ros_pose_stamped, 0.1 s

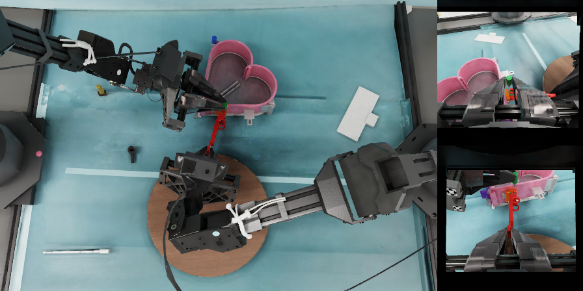R 23 31 43, 86 -19 -47, -22 -98 0, 5. L 109 9 93, -19 -95 -25, -98 20 -4, 9. Camera -184 37 815, 27 -3 -96, 2 -100 4
right_pose: {position: {x: 0.0231, y: 0.0308, z: 0.0426}, orientation: {x: 0.853, y: -0.095, z: 0.511, w: 0.054}}
right_gripper: {position: 0.0055}
left_pose: {position: {x: 0.1092, y: 0.0091, z: 0.0935}, orientation: {x: 0.489, y: -0.622, z: 0.399, w: 0.465}}
left_gripper: {position: 0.0095}

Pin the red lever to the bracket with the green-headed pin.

right_pose: {position: {x: 0.0229, y: 0.0308, z: 0.0427}, orientation: {x: 0.852, y: -0.094, z: 0.512, w: 0.054}}
right_gripper: {position: 0.0000}
left_pose: {position: {x: 0.1058, y: 0.0115, z: 0.0847}, orientation: {x: 0.496, y: -0.626, z: 0.388, w: 0.460}}
left_gripper: {position: 0.0000}
